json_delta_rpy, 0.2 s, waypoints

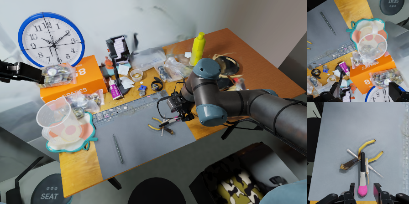R 477 -78 88, 8 21 -98, 85 49 17, 37. L 379 356 413, 47 -1 -88, 3 100 0, 88. Camera 73 5 752, 58 3 -82, 3 -100 -1

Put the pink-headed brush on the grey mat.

{"right": {"position": {"x": 8.5, "y": 3.3, "z": -44.1}, "rotation": {"roll": 0.0, "pitch": 0.0, "yaw": -0.2}}}
